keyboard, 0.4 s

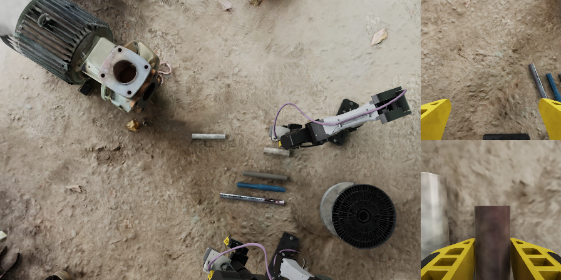R 302 1382 133, -35 94 3, 10 0 99, 34. L 32 1093 -282, -43 88 20, 45 1 89, 94. Camera 1404, 0 100 9, 100 0 0

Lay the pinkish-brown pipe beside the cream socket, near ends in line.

R> f2 s1 x34
